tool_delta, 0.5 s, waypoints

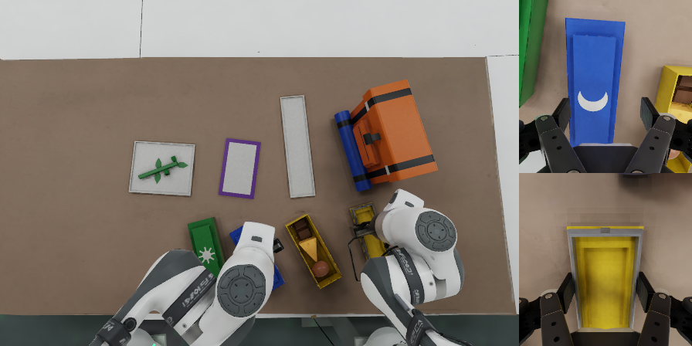R 312 854 -46, 0 100 0, 96 0 28, 68. L -11 756 -119, 5 100 -2, 84 -4 54, 74. Camera 870, -1 99 12, 100 1 0

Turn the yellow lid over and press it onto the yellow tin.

R500501477500500500460 L549560468482449482501
